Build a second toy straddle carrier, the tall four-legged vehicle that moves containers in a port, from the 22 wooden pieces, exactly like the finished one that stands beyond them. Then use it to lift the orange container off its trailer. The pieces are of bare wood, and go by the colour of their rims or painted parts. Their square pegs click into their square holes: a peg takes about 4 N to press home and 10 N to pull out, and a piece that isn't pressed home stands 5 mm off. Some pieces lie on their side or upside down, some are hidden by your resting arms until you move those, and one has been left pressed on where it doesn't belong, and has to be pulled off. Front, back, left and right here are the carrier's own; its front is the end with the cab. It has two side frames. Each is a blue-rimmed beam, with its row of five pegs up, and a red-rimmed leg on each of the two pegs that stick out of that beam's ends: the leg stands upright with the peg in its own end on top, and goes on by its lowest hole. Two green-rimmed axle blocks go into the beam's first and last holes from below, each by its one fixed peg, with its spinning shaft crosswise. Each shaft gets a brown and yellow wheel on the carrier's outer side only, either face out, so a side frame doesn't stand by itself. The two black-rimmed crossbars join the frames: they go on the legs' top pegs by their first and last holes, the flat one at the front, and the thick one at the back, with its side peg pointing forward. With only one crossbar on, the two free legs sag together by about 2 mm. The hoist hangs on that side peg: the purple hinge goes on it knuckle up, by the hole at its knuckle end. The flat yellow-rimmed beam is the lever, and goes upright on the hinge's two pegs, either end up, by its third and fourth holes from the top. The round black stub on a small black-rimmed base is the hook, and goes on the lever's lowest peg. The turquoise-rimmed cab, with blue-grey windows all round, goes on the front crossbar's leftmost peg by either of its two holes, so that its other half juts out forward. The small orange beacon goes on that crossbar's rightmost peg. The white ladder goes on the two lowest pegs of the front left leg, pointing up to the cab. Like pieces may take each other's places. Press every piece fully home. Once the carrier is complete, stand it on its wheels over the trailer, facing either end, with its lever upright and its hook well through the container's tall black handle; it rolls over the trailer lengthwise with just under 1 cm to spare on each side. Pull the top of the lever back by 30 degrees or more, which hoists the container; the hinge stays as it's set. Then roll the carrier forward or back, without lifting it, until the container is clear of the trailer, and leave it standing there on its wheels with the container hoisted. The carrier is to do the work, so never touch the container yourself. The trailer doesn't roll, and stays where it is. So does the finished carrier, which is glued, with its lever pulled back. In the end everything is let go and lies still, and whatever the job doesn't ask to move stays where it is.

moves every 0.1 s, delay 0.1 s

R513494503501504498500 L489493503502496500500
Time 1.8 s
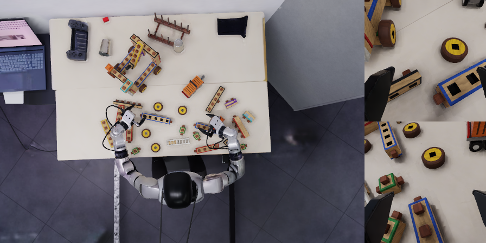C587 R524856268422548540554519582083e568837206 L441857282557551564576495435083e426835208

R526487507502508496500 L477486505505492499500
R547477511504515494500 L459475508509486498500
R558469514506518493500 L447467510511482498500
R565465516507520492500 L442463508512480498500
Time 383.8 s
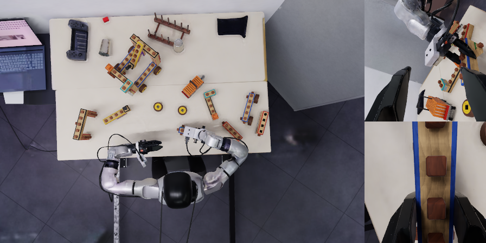C587 R512857252464593509521498598031e564810231 L474820239599503514503592460051e414812195

hold
hold
hold
R503509508499501495490
R507518516498501490490
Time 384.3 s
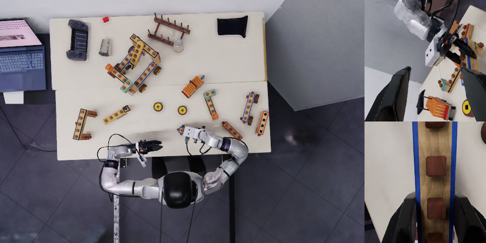C587 R512859253466594508521500598031e563810232 L474820239599503514503592460051e414812195

R508515515499501491490
R508508509500502494490
R503502503
R501499502
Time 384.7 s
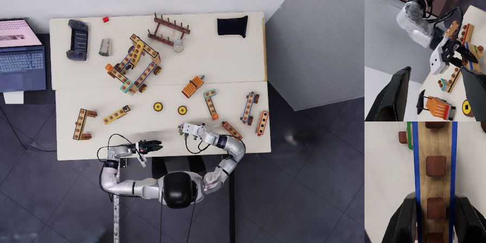C587 R514862256472596507522500597031e560810234 L474820239599503514503592460051e414812195

R500499502
R500498502
R500499502
hold
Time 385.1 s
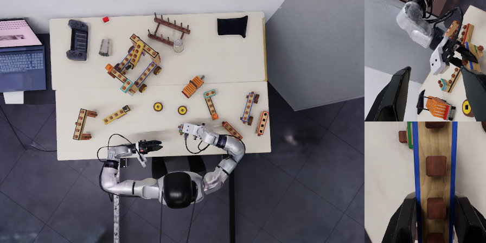C587 R514862256472596507522499597031e560811234 L474820239599503514503592460051e414812195

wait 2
R499500497
R498500494
R497502491
R496504488499499501490
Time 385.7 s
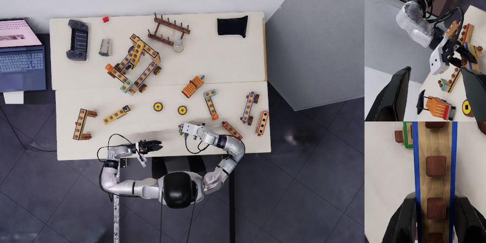C587 R514862256473596509523498597031e560811234 L474820239599503514503592460051e414812195

R497504491e501496499
R498503494e501493500
R499503495
R500504495
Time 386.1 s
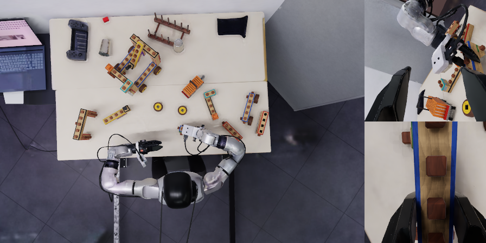C587 R513863254473596509522497597031e560810234 L474820239599503514503592460051e414812195

R501502498
R501501498
R501501498
R500501498
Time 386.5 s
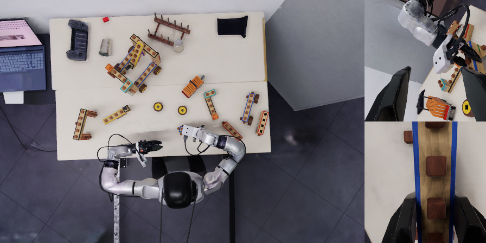C587 R513863254473596509522497597031e561810234 L474820239599503514503592460051e414812195

R500501498
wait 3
R501501499
R501501499
R501501499
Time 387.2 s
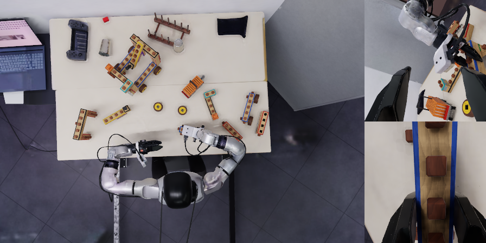C587 R513864253472596508523498597031e561810234 L474820239599503514503592460051e414812195

R500502499
R500502499
R500502500e500494501
R500502500e500493501
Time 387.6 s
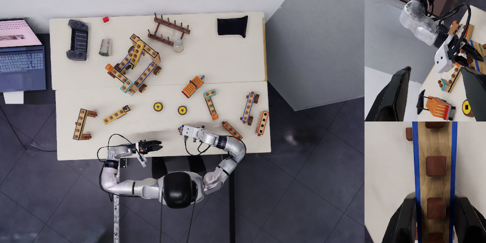C587 R514864253472596508522498597031e561810233 L474820239599503514503592460051e414812195

R500503499
R499504499
R501503500
R500503500
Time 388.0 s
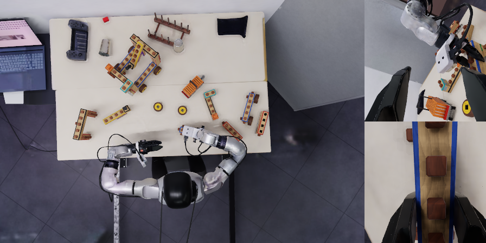C587 R514865253472596508522498597031e561809234 L474820239599503514503592460051e414812195

R499504500
R499504500
R499502501
hold
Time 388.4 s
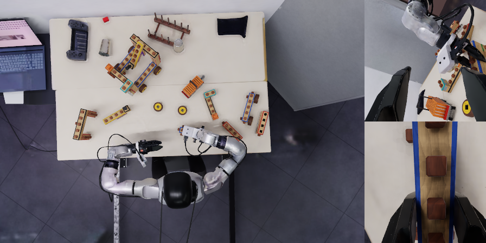C587 R513866253472596507522499597031e561809234 L474820239599503514503592460051e414812195

hold
hold
hold
hold
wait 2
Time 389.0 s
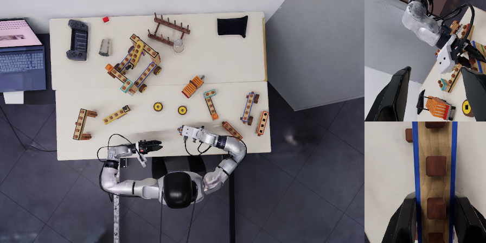C587 R513866253472596508522499598031e561810234 L474820239599503514503592460051e414812195

hold
R502503499500500499490
R503506498499500498490
R504508497
R505508496
R504506497
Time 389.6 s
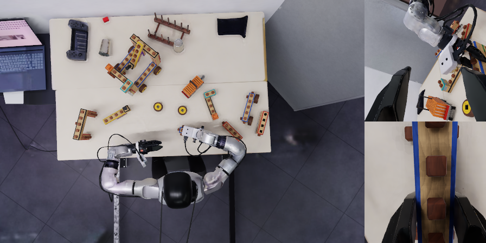C587 R513867253472596508522498598031e561810234 L474820239599503514503592460051e414812195

R504506498
R504505498498501498490
R504505497
R502503498499500499490
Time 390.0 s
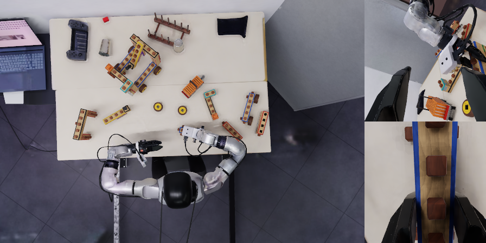C587 R513867253472596508522499598031e561810234 L474820239599503514503592460051e414812195

R501501500
R500500500500500499490
R500500500
hold
hold
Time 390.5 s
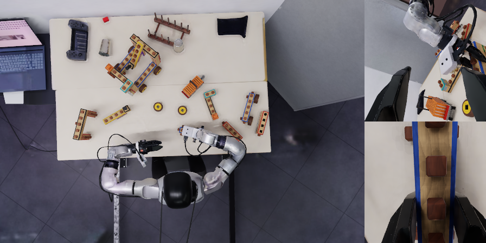C587 R513867253473596507521498598031e561810234 L474820239599503514503592460051e414812195

hold
hold
R500494500 L498507508494495501521
R500489500 L496515516487490501521
R500482500 L492527529477482501512
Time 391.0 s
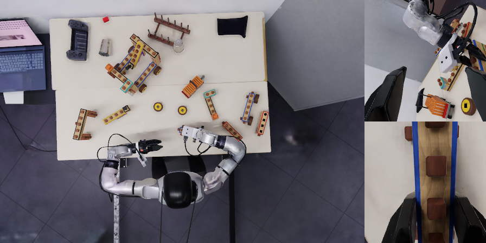C587 R514867253475596508522498598031e561809234 L473822241598505519504589455070e414812195

R498477501 L491534536471477501500
R498479501 L490539539467474502500
R498484500 L489541540466474502500
R498490499 L489541540466474501500
